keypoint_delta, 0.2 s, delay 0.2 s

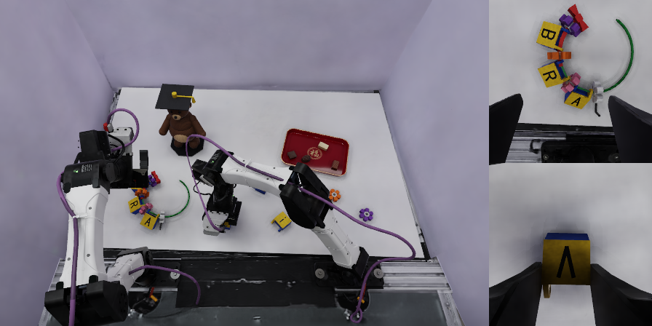R -63 911 342, -7 90 -44, -99 0 17, 43. L -325 751 397, 0 82 57, 100 0 1, 87. Camera 949, 0 86 52, 100 0 0

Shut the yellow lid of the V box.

R500497500497500502506500500 L500500500500500500500500500
